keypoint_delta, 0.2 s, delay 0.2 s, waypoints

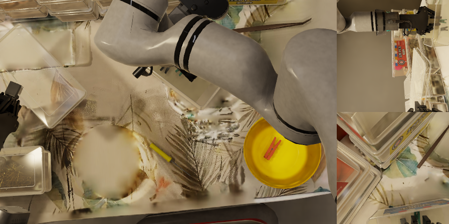R -54 826 215, 11 99 9, 68 -1 -73, 16. L -310 716 152, 38 3 92, -1 100 -3, 2. Camera 856, -10 98 15, 100 10 0

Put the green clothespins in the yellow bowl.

R500513500497500502503499496 L499500500501496499500505499
